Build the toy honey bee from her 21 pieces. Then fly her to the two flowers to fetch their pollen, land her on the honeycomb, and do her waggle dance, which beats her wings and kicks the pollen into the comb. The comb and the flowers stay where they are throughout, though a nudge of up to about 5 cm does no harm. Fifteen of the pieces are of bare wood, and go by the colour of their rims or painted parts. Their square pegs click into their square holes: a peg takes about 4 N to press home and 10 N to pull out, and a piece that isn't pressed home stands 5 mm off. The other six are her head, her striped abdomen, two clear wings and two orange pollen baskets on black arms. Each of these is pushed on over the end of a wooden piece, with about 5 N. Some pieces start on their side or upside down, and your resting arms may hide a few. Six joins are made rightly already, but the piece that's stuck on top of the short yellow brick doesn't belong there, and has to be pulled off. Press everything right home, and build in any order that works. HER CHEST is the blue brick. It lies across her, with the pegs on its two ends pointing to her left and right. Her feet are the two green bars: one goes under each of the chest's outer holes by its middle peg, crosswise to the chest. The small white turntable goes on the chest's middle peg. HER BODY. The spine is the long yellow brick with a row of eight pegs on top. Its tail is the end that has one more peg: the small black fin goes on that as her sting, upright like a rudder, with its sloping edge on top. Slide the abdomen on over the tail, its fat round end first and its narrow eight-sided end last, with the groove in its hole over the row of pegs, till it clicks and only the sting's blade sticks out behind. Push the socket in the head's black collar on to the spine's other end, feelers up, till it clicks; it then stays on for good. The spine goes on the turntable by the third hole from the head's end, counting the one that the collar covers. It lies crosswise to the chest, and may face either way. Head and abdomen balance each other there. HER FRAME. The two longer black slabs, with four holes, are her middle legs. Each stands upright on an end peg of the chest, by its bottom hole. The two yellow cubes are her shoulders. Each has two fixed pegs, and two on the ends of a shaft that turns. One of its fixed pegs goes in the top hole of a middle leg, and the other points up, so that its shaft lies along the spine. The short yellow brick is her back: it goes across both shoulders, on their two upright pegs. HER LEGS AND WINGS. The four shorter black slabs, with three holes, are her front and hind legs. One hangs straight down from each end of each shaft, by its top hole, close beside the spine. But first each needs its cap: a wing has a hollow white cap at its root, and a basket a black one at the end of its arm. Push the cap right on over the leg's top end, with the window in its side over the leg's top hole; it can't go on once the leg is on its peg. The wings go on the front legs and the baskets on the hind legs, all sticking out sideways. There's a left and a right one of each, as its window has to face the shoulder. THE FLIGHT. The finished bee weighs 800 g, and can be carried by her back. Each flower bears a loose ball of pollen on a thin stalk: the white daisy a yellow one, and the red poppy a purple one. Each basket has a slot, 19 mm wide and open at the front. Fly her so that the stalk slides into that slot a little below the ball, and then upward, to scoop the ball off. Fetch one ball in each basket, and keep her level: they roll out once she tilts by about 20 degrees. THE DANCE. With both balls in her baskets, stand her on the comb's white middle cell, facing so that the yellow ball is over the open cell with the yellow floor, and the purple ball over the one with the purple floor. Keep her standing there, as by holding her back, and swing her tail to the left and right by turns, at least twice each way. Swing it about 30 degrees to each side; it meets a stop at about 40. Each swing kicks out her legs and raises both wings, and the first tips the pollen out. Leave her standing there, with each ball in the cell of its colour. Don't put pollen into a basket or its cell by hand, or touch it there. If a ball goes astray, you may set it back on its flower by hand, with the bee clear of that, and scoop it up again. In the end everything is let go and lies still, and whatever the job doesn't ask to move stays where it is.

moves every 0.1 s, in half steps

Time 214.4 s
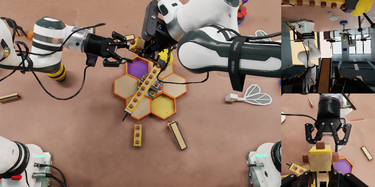C569 R499674358443582511516499599032e624590279 L494684359597512478523495597051e385595300

R494504506 L520488498486484494500
R494504506 L514488500492488496500
R494504504 L508486506494492498500
R494504504 L508484508496494498500
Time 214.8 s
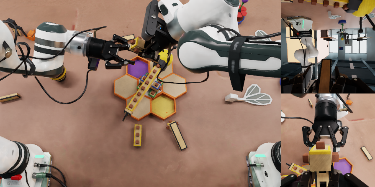C569 R499674358443582511516499599032e624590279 L495685358598511481520498598051e385595299

R494504504 L508482508496494498500
R494504504 L508482508496494498500
R494502504 L508486506496494498500
R494502504 L504490502
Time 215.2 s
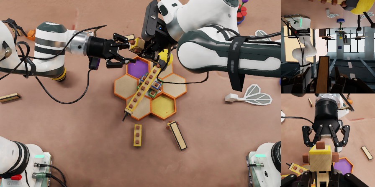C569 R499675358443582510516499599032e624590280 L496683359598509483517498598051e385594298

R494498504 L500494500
R494496504
R496496504
R496498502 L498500504
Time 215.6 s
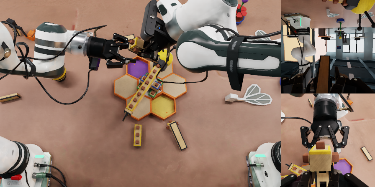C569 R498675358443582511516498599032e624591280 L496683359598509483517499599051e385594297

hold
hold
hold
hold
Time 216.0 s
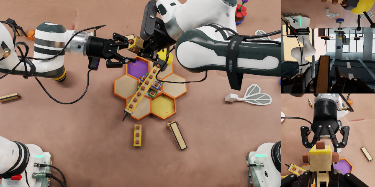C569 R498675358443582511516498599032e624591281 L496683359598509484516499599051e385594297

hold
L518506496502500502500
L534510494502496502500
L548510492
L558510490
L558510490
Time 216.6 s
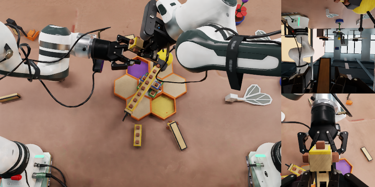C569 R498675358443582511516498599032e624591281 L501683357598510486514501599051e386594297

L554510496
L548510504
L544512508
L542514510
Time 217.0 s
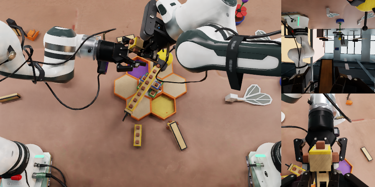C569 R498675358443582511516498599032e624591281 L506683355598511486514501599051e387594297

L540516510
L538516510
L538516510
L538514508
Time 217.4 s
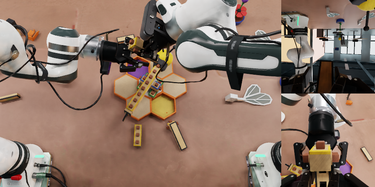C569 R498675358443582511516498599032e624591281 L508684355598511486514501599051e388595298

L534514510
L530514510506502500500
L524514510506502500500
L522512510506502498500
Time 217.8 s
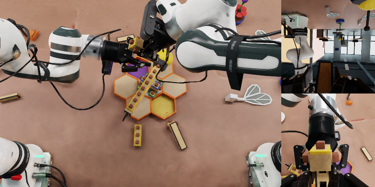C569 R498675358443582511516498599032e624591281 L510684355598511486514501599051e389595299

L520512508
L520512508
L518512508
L514510508
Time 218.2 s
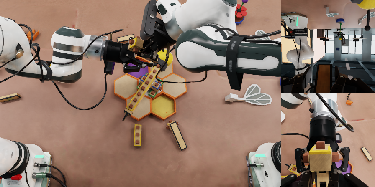C569 R498675358443582510516498599032e624591281 L512685356598511485515499599051e390596300

L506506508
L500502506
L496496502
L496494498
